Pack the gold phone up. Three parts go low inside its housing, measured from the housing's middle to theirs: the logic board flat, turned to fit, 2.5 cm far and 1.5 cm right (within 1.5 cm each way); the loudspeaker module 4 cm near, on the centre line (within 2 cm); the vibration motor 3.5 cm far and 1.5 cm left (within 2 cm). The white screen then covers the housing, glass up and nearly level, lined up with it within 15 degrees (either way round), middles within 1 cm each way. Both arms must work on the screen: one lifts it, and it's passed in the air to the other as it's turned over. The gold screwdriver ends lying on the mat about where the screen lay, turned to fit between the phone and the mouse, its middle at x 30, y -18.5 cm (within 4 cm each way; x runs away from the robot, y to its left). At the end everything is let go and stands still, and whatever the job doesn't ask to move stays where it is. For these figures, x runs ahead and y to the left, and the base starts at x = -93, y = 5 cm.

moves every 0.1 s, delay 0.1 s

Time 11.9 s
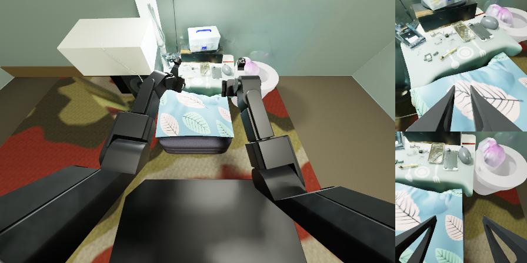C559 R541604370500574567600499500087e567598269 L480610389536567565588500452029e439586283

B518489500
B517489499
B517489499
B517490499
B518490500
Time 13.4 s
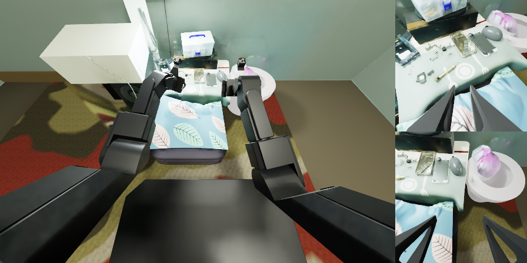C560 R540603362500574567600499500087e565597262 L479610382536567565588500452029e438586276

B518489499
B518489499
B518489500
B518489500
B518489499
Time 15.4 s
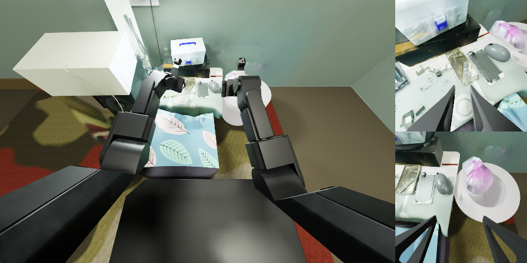C560 R545601364500574567600499500087e570595263 L483608383536567565588500452029e442584278

B517489500
B518489500
B518490499
B514492499
B509495500
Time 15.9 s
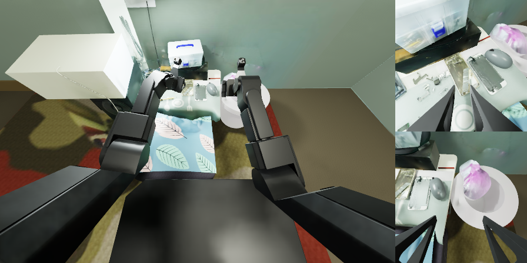C560 R540607369501574567600499500087e565601268 L478614389536567565587500452029e437589283

B505497500
hold
hold
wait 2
L507506504501504499500
L513511507502507498500
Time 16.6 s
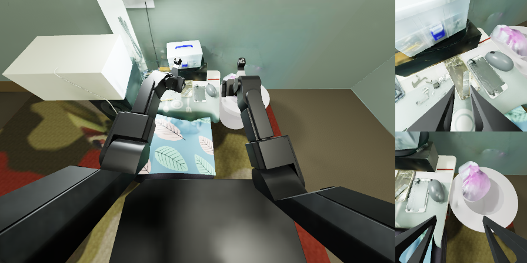C560 R543604368501574567600499500087e567598267 L482611387537566566587500451029e440586282

L511515507500506499500
L505518503498503500500
L501518500
L500516498
L501510498
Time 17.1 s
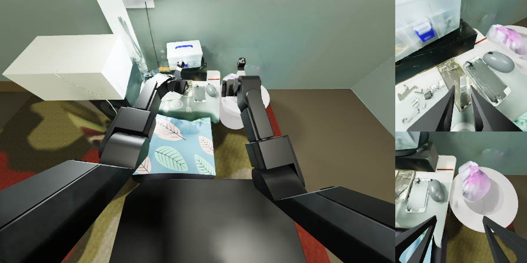C560 R543604368501574567600499500087e567598267 L485616390543564564584499445029e440584285

L501509498
L502510499
L501512498
L502512498
L502509499
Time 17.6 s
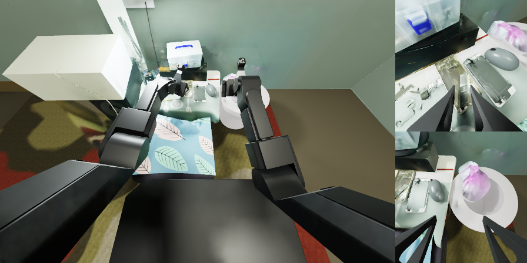C560 R543604368501574567600499500087e567598267 L485619390543564564584499445029e440584285

L502506499
L502503499
L503501500
L503501500
L503501500
L503501500
L503501500
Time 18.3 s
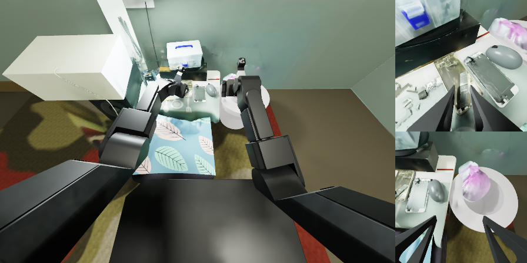C560 R543604368501574567600499500087e567598267 L485621389542564564584499445029e440583285

L503500500
L503500499
L502500499
hold
hold
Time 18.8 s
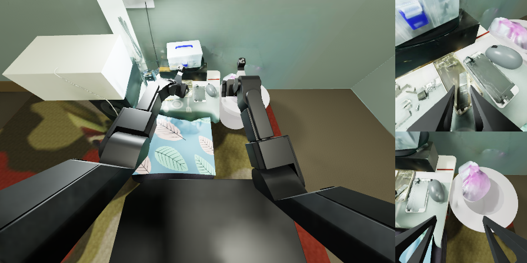C560 R543604368501574567600499500087e567598267 L485621390542565563584499445029e440583286

hold
L502503500
L502506500
L502509500
L501508500
L500507501
L500506501
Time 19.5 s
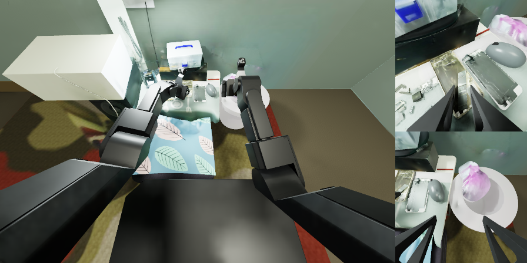C560 R543604368501574567600499500087e567598267 L486624389543564563583499445029e441583286

L500506500
L500505500
L500507500
L500509499
L499510497
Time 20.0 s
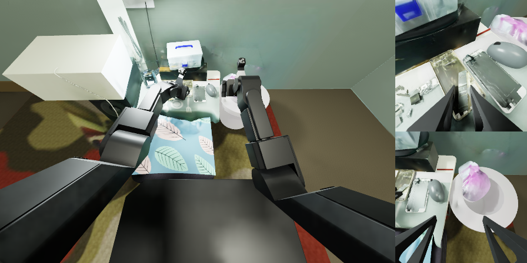C560 R543604368501574567600499500087e567598267 L486625390543563564583500445029e441582287

L499512496
L500500500500500500500
hold
hold
hold
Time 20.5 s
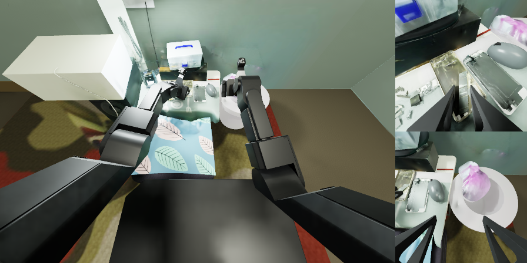C560 R543604368501574567600499500087e567598267 L486625391543563565583500445029e441582287

hold
L500501500500500500478
L500500500500500500478
L500489499500500500490
L500479498500500500492
